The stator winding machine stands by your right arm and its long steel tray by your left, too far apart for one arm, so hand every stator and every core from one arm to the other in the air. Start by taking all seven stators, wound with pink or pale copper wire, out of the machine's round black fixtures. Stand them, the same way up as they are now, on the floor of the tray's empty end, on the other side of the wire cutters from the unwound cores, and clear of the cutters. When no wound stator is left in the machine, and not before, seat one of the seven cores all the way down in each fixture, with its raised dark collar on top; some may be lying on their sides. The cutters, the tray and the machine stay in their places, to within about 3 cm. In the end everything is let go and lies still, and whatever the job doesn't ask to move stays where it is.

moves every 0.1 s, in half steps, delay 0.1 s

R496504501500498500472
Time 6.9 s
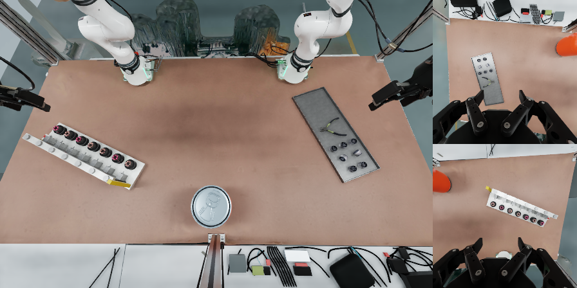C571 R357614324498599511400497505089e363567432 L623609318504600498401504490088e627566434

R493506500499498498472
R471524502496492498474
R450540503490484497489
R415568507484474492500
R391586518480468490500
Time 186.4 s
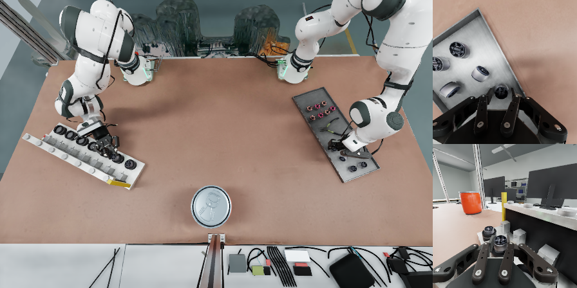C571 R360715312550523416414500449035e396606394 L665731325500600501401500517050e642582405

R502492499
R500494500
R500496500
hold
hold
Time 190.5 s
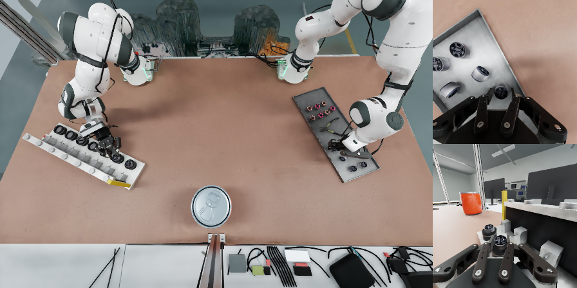C571 R360718311550520416414501449035e394609391 L665731325500600501401500517050e642582405

R496506501505500504526 L500500500500500500460
R496502501505500504526 L500500500500500500460
R497498500505500504518 L500500500500500500464
R499484498505500504506 L500498500500500500464
R499472498 L500496500500500500464
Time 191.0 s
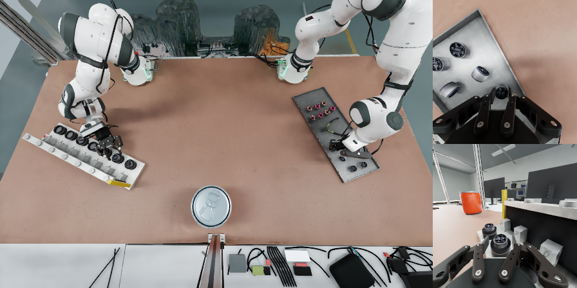C571 R360719312550520416414500449062e394609391 L665731325500600501401500517036e642582405

R500454500 L500482500
R502440503 L500468500
R520434510506498498500 L496448501
R537432519508496497500 L491432504
R567436529506492495500 L463432511
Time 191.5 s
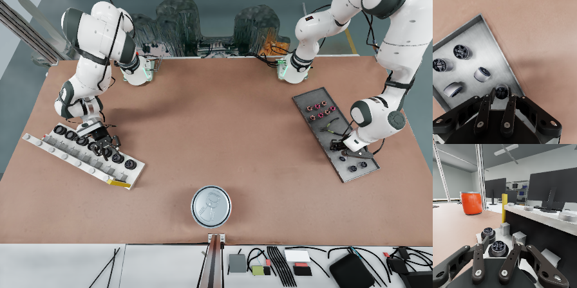C571 R361714310551521417415497447061e398607394 L665729324500600500401500517036e641581406

R591442537508488494500 L437438516
R614444544508482494500 L393452524
R626446547508480497500 L358464528
R630446549506478498500 L336470532
R632446551506478498500e519420591 L327470534
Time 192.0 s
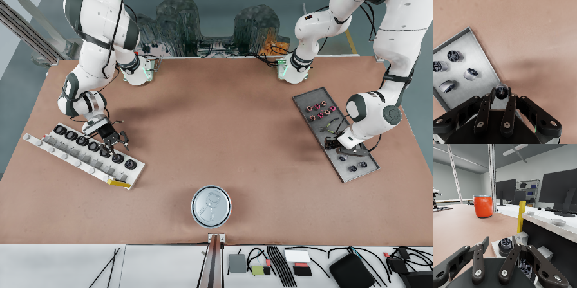C571 R376708313559521422421498439061e403600402 L652721325499600499401500516036e636576412

R631450554504478499500e513426590 L329468532
R628454553504478499500 L333466532
R628462553504478499500 L338466528
R627466552504478499500 L341466528
R624468551504476499500 L342468527
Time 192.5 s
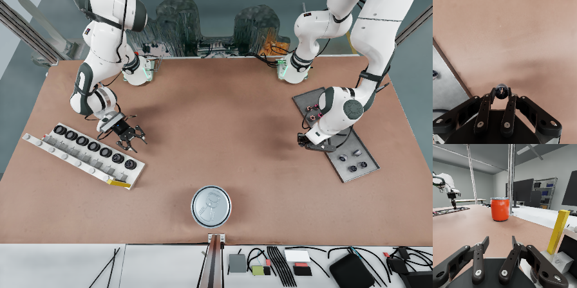C571 R405702320572522434433498426061e411593415 L612717329498600500401498516036e625573417

R622470551504476499500 L343468524
R622472548504476499500e494458558 L342468520
R624474544504476499500e496464554 L341468513
R627480542503476500500 L340468508
R629486540503476500500 L337472504
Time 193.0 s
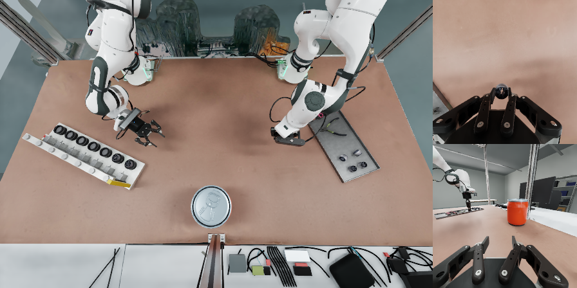C571 R430700328582521447446499416061e415590425 L579713336498600500401498516036e617572420

R628490536504476499500 L334478500
R628490533504478499500 L330484498
R626492530504478502500 L328488495
R625494528504478502500 L326490492
R626494527504478502500 L327490491
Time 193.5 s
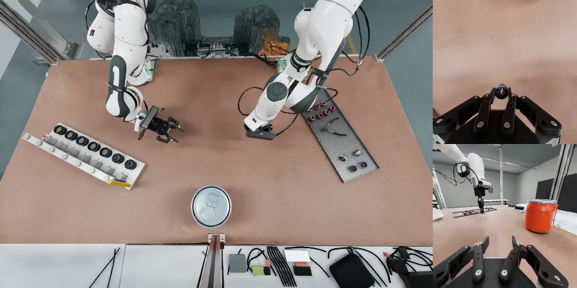C571 R455701335590521462461499408061e419591430 L545707341498600500401498516036e608575419

R626496527504478502500 L328490488
R619496525505478504500 L339492487
R615500523506478505500 L351494485
R606500517506480505500 L380496481
R597502515506482508500 L403498478
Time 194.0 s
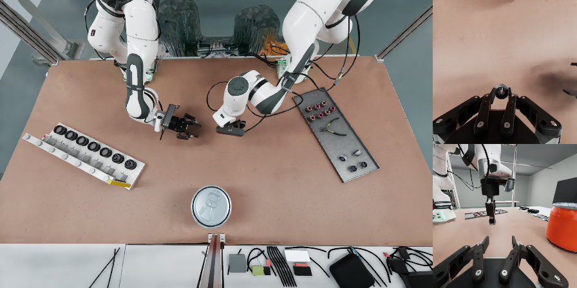C571 R480700342595519475475498403061e422593433 L514704345498600501401498517036e596582414

R585504506506486508500 L438500474
R577502499506490508500 L464500472
R568502491506494508500 L485502474
R562500486505496506500 L496500475
R555498483505500506500 L501500479
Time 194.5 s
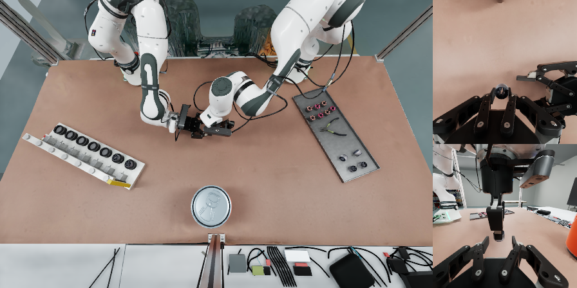C571 R496700344597520483483499401061e426597435 L503704344498600501401498517036e590588411

R549498482504502505500 L503500480
R538498481504504505500 L503500480
R528496481505504504500 L504500482
R517494482505504504500 L502500483
R509492483504506502500 L499502488
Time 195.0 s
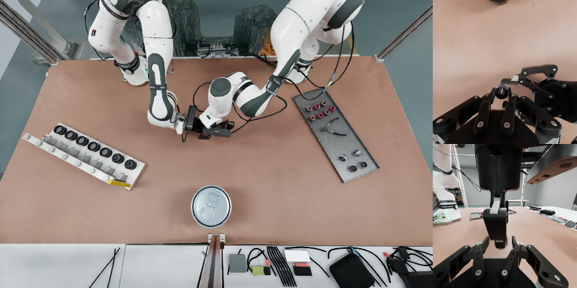C571 R504701344597521486486499401061e428599435 L503704343499600500401499517036e590589410

R504492482504506502500 L498502494
R502490483504506502500
R501490484504506502500
R502490483504506502500
R502490486 L502498503
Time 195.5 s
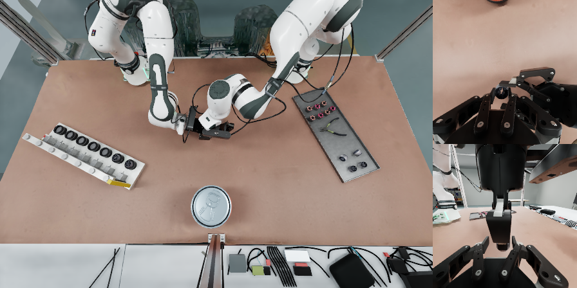C571 R504701343597522485485500401061e428600435 L503704341500600501401500517036e589590409

R501490492 L502498503
R499492498 L504498502
R498496501 L504498502
R498498504 L504498502
R497498502 L504498502
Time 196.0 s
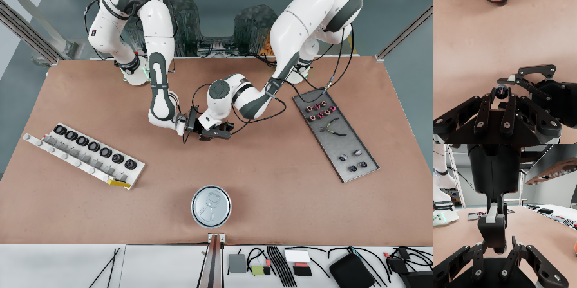C571 R505700341596522484483500401061e428600435 L503704342500600501401500517036e590590409

R497498502 L504498502
R496498501 L504498502
R497500502 L504498502
R497500502 L504498502
R497500502 L504498502
R498498504 L504498502
L504498502
R500496503
R500496503
R501496502
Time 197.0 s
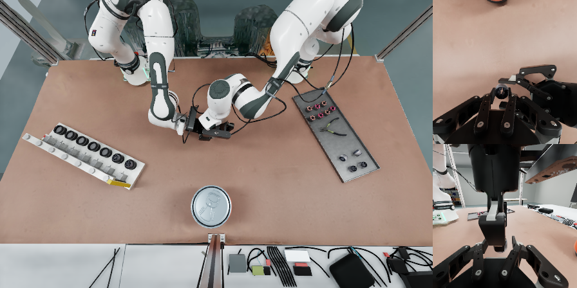C571 R504700341596523484483501401061e428600436 L503704342500600501401500517036e590590409

R500496500
R500496500
R500496500
R500496500
R500496500
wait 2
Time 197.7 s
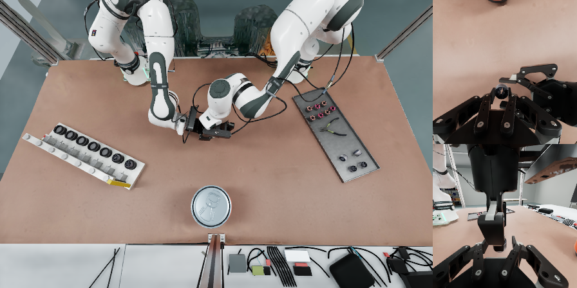C571 R505700342596523484483501401061e428600436 L503704342500600501401500517036e590589409

hold
hold
hold
R498500501500500500460
R498500501500500500460
R500498500500500500460
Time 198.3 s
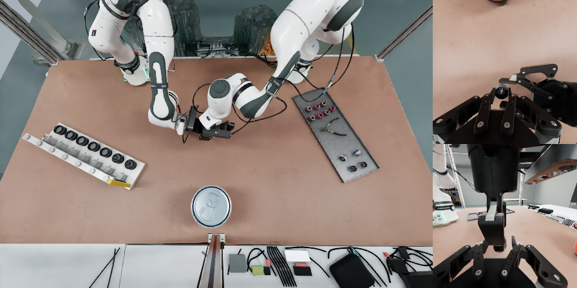C571 R504700342596522484483501401052e428599436 L503704342500600501401500517036e590589409

R500498500498500501460
R500500500498500501465
R500500500498500501465
R500500500498500501465
hold
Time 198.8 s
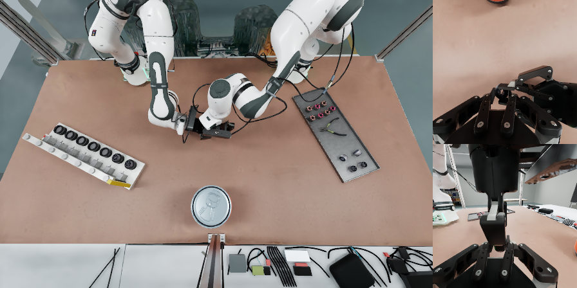C571 R504700342596522484483501401035e428599436 L503704342500600500401500517036e590589409

hold
hold
hold
hold
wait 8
L498502501500500500514
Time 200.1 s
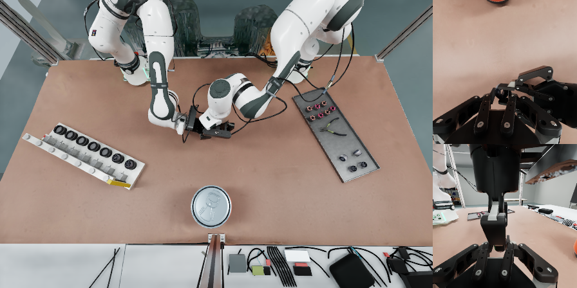C571 R504700342596523483483500401035e428599436 L503704342500600500401500517036e590589409

R500498500 L498500501500500500514
L498500501500500500514
L498500501500500500509
R501506502 L498490501
R501512502 L500482500
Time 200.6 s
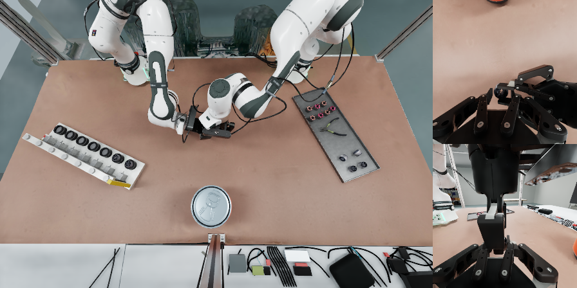C571 R504699341596522483483500401035e428599436 L503704342500600500401500517050e590589409

R501518502 L499464498
R501522502 L500448497
R501522502 L506444498
R501522502 L512446499
R486520498500502500490 L539464495
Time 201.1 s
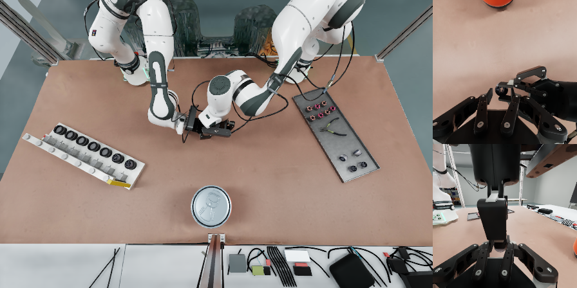C571 R504700342596523483483500401035e428599436 L503700341499600500401500517050e590588410

R472518493 L566480490
R433512488502510499490 L611498481
R399504483500516497490 L649508475
R360488478499522496490 L675510470
R336472479500526493490e441438482 L689510472
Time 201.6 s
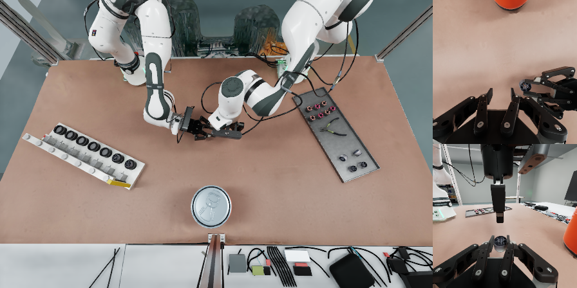C571 R494703340594526479478499402035e427597436 L517698337501600500401501515050e597584412

R323458479500530490490e427428480 L693508476
R320450481499530488490 L690506479
R319448484499530488490 L685506482500506503500
R321450486500528490490 L681506480500506503500
R324460486498526491490 L680508479498506501500
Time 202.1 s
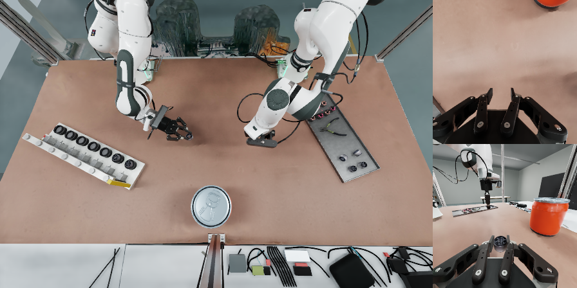C571 R460700335588526460459499409035e418588433 L552702330501600501401500515050e609577415

R326466486498524491490 L677508476498506501500
R327472484497522492490 L673508476497506502500
R327478481498522494490 L672508475498506504500
R326482476496522495490 L672508475498506504500
R327484474495524494490e477510447 L672510472498506501500
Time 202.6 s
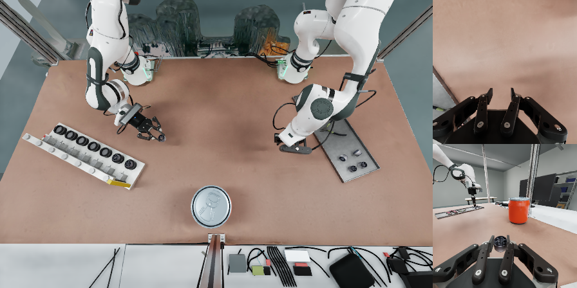C571 R425698332579525444442500419035e408583428 L587706323501600501401500514050e619574417

R327490474495524494490e484524437 L671510470498506501500
R324500473495522496490 L668510470498506501500
R321516473497520500490 L667512468500506503500
R319528470498520504490 L666518464500506503500
R317538471500520503490 L665522460500506503500
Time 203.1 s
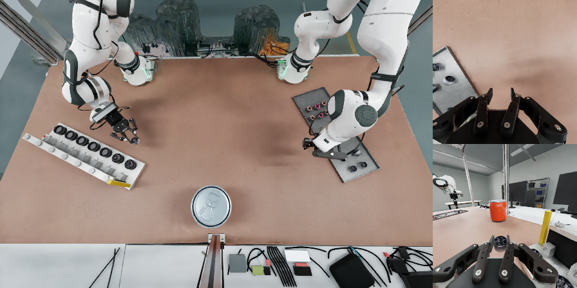C571 R391697328566521428426501433035e401584418 L622708318501600501401501514050e628574415

R321544470501518504490 L666526451500508503500
R329546467502518503490 L666528444500508503500
R332548464501516502490 L666530441500506503500
R356544466503514500490e465594401 L668530440500506503500
R373542468503512498490e466590413 L669530442500506503500
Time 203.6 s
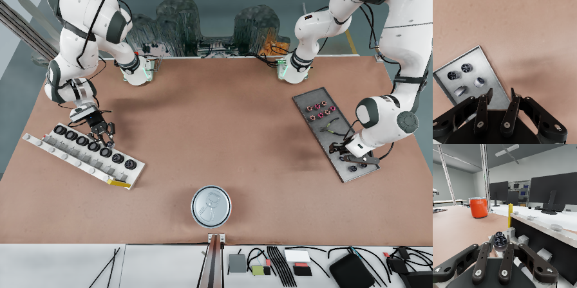C571 R357702324551522417415499447035e394593402 L655712313501600500401501514050e637578410

R407546473503508498490 L669528444501508502500
R434548472 L667528446502508503500
R462552476 L650524449502506503500
R477552480 L636524451502506503500
R484548482 L604520458502506503500
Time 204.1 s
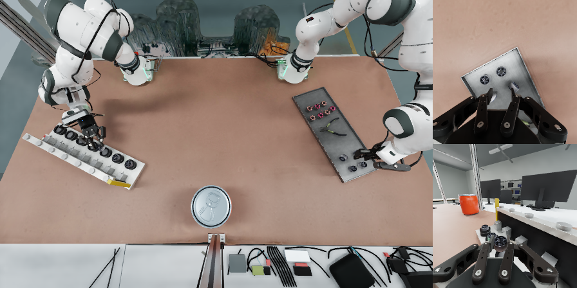C571 R343707323546523414412498452035e388601393 L684715307501600500401501514050e647586402

R486542485e508570464 L578516463502508503500
R486532485e513562470 L547512472502508503500
R486524488 L526506478502508503500
R489520488 L513504485501506502500
R489514488 L507502490501506502500
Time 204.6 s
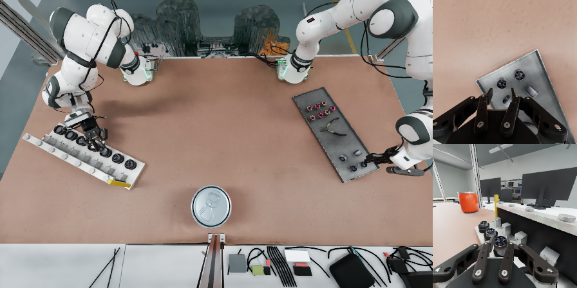C571 R342713322546523415412498452035e389607390 L699718302501600500401501514050e653594397

R490512487501500494490 L505502494502506503500
R490510487501500494490 L505502494502506503500
R491514492 L505502494502506503500
R493514498 L508502494
R493512500 L506504495
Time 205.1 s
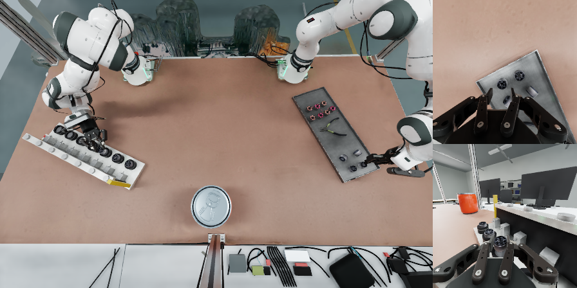C571 R341713320547522415412500452035e389610389 L699718301500600501401500516050e654595397

R496506501 L506502498
L503502500
R499492498
R502490499
R502492499 L498498501
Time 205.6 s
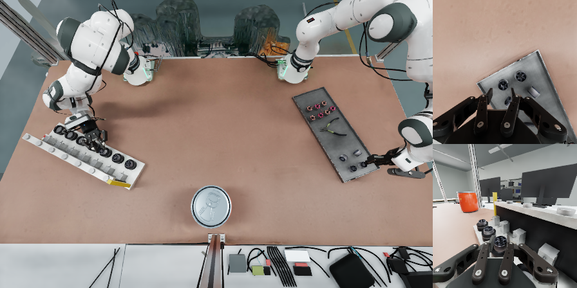C571 R341715320547523415413500451035e390613387 L700718301500600501401499517050e654596396

R500492500 L498498501
R500492500 L498498501
R500492500 L498498501
R500492500 L498498501
R500492500 L498498501
R500492500 L498498501
R501494502 L498498501
R500496503 L498498501
R500498503 L498498501
R499500506 L498498501
R501502504 L498498501
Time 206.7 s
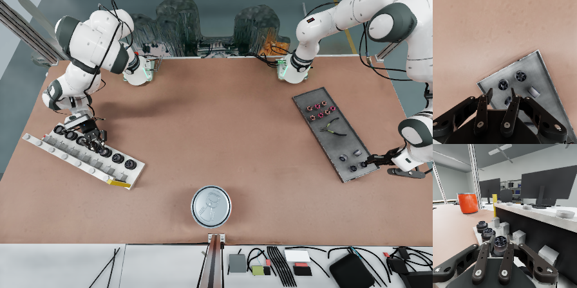C571 R341714320547522415412500452035e389612388 L700718301500600501401499517050e654596396

R500502503 L498498501
L498498501
L498498501
L498498501
R503504500 L497500502
R503504500 L497502502
R503506500 L498516504
R503510500 L498530504
R503514500 L498546504
R503518500 L498558501
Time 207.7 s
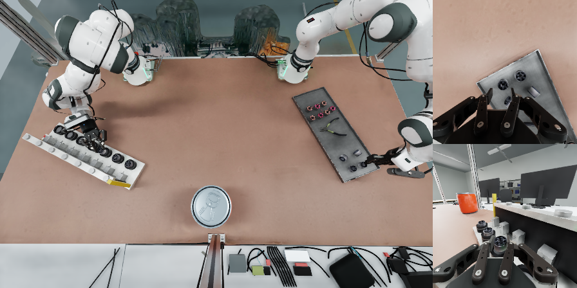C571 R340714320547522414412500452035e389612388 L700719301499600502401499517050e654596396

R503520500 L502562496
R503520500e503522490 L502560493
R500522500e502526489 L502552493
R497524500 L504542492
R494528499 L504534492
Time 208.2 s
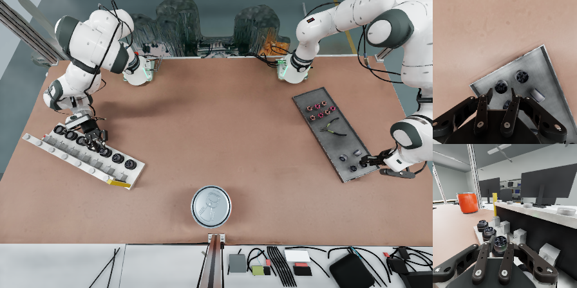C571 R341715321547523415412501452035e389612388 L700727302499600503401498517050e655599394

R494534499 L504530492
R492534499 L503526490
R493532498 L503524490
R494532499 L503520490
R496530498 L503518490
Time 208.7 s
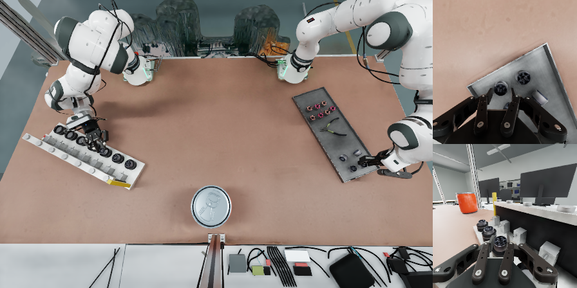C571 R341716321546522414412502453035e389612387 L700729303499600503401499517050e655600393

R494530499 L503516490
R494530499 L503516490
R494530499 L502516493
R496528501 L501512494
R496522501 L500506497
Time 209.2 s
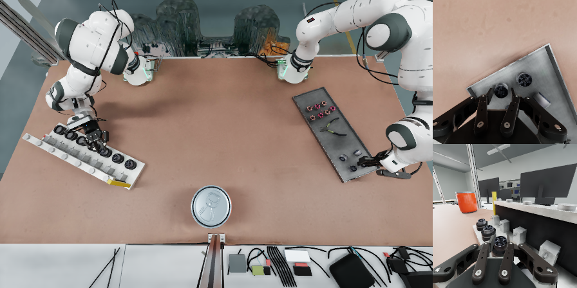C571 R341717320546522414412501453035e388613387 L700731302499600501401499517050e656601393

R497518502
R497518502 L502496499
R497518502 L502496499
R497518502 L502496499
R497518502 L500496497
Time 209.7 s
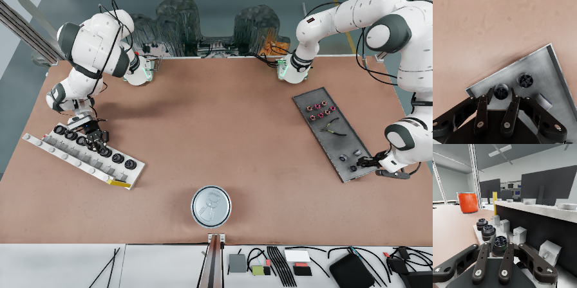C571 R341718320547520414412500452035e388616386 L700732302499600501401499517050e656602392

R497518502 L500496500
R497518502
R497518502
R497518502
R497512502504500502526 L498498501500500500460
R497508502504500502526 L498498501500500500460
R497504502504500502526 L500498503500500500460
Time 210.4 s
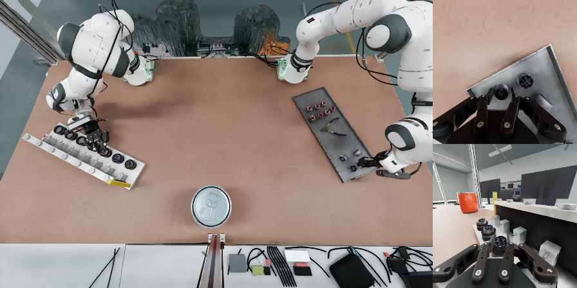C571 R341718320547520414412500452035e388616386 L700732301500600501401499517049e656602392

R498498501504500502518 L500498503500500500464
R499486498503502500506 L500496503500500500464
R499472498 L500494503500500500464
R502454499 L500480503
R506436501 L500466503
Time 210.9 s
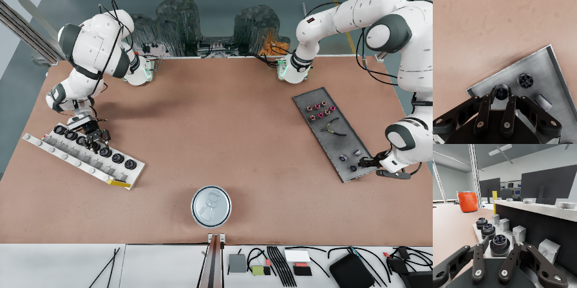C571 R340718320547521414412499452061e389616386 L700732301500600501401499517036e656601393

R526430505504498499500 L494448505
R547430512505496496500 L488434507
R583438523506490495500 L461438515
R607446529508488494500 L434446522
R629448535507484492500 L389462536
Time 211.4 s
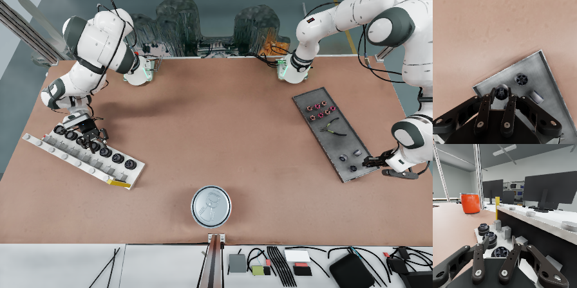C571 R345710319550521416415496448061e395613390 L699723300499600500402499517036e654597395

R642446538507482492500 L357474546
R647444541508482494500 L332478553
R647444541506482495500 L322478557
R647444544506480495500 L324476559
R647448544505480494500 L329474562498498494490
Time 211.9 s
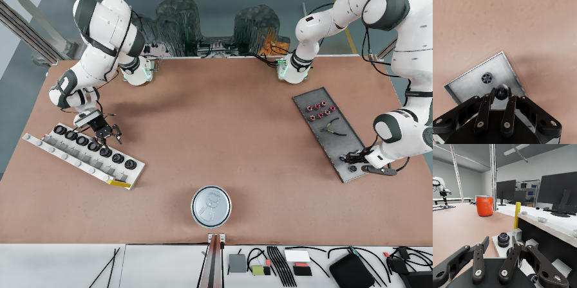C571 R370704322561522424422496437061e407604402 L670720305497600501402497518036e644588400

R642454545505480494500 L335474560498498494490
R640460545505480494500 L339474560498498494490
R640466545506480495500 L341476558500498493490
R638470546506480495500 L341476555498498491490
R638474546506480495500 L342476550497498492490
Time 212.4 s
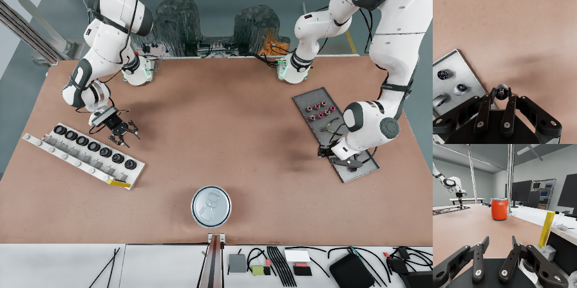C571 R394699325570522432431496427061e415597416 L638716312496600502402496518036e634579407

R637476544505480494500 L341476548497498492490
R634478541505480494500 L342476547497498492490
R633478537505480494500 L346478545495498494490
R637484531505482496500 L344478543495498494490
R639486527505482496500 L346478542495500494490
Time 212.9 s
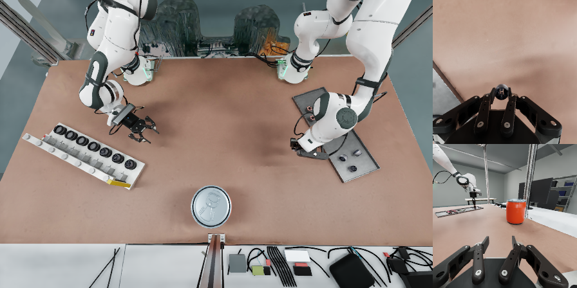C571 R422697332581523446445497417061e420592429 L600713322497600503402496517036e623575413

R641490526504482495500 L345478540495500494490
R638494523504482495500 L346478539497498492490
R635498523504482495500 L344476536497498492490
R633500519505484496500 L343476531497498492490
R635500518505484496500 L341478525497498492490
